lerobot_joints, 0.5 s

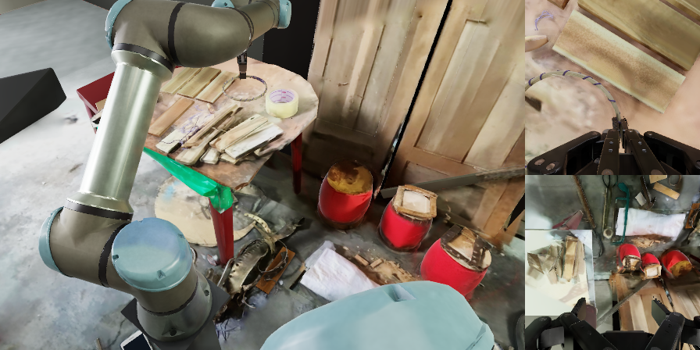R joints 45 -127 111 -95 -70 -41, 376 -378 963, 49 1 -87, 0 100 1, 88. L joints 109 -35 48 -103 -90 68, 732 721 597, -1 0 -100, 74 67 -1, 5. Camera -123 2 1243, 55 41 -73, 59 -81 0
{"right_j1.pos": 44.7, "right_j2.pos": -127.0, "right_j3.pos": 110.7, "right_j4.pos": -95.5, "right_j5.pos": -69.7, "right_j6.pos": -40.6, "right_grip.pos": 100, "left_j1.pos": 109.3, "left_j2.pos": -35.3, "left_j3.pos": 48.2, "left_j4.pos": -102.8, "left_j5.pos": -90.4, "left_j6.pos": 68.0, "left_grip.pos": 6}

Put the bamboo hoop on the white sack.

{"right_j1.pos": 44.7, "right_j2.pos": -127.0, "right_j3.pos": 110.7, "right_j4.pos": -95.5, "right_j5.pos": -69.7, "right_j6.pos": -40.6, "right_grip.pos": 100, "left_j1.pos": 106.6, "left_j2.pos": -47.5, "left_j3.pos": 56.0, "left_j4.pos": -98.4, "left_j5.pos": -90.4, "left_j6.pos": 63.6, "left_grip.pos": 0}
